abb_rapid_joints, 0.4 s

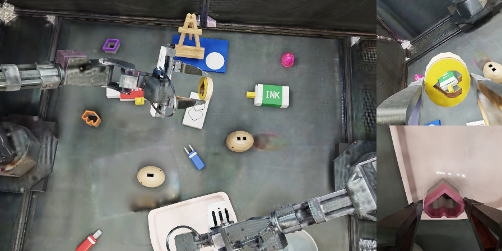R joints 23 22 10 -1 57 8, -162 -84 35, 2 0 -100, 96 27 1, 47. L joints 29 0 36 57 -32 -14, 149 -7 220, 1 -96 -28, -87 13 -48, 52. Camera -149 16 1015, 25 1 -97, 7 -100 1
T_ROB_R: MoveAbsJ [23.2,22.4,10.3,-1.0,56.8,7.9], vmax, fine, tool0;
T_ROB_R: g_MoveTo 46.7;
T_ROB_L: MoveAbsJ [29.1,0.4,36.4,57.0,-32.0,-13.8], vmax, fine, tool0;
T_ROB_L: g_MoveTo 51.6;

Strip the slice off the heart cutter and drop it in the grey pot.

T_ROB_R: MoveAbsJ [23.1,21.9,10.3,-1.0,57.2,7.8], vmax, fine, tool0;
T_ROB_R: g_MoveTo 56.9;
T_ROB_L: MoveAbsJ [28.5,0.8,35.8,56.9,-31.8,-13.8], vmax, fine, tool0;
T_ROB_L: g_MoveTo 10.2;
